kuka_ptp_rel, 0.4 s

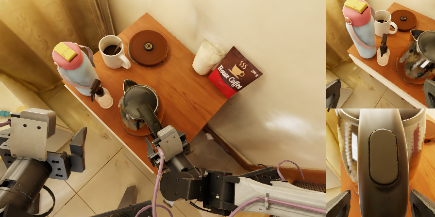R joints 69 85 40 5 43 30, 233 68 139, 84 28 -47, 32 -95 1, 63. L joints 32 63 70 -61 39 40, 275 275 295, 72 -30 -62, -37 -93 2, 89. Camera 183 127 710, 21 -16 -97, -23 -97 11

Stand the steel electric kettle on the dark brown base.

R: PTP_REL {A1 0.04, A2 0.04, A3 0.00, A4 0.06, A5 -0.01, A6 0.01}
R: GRIP(62.2)
L: GRIP(89.6)
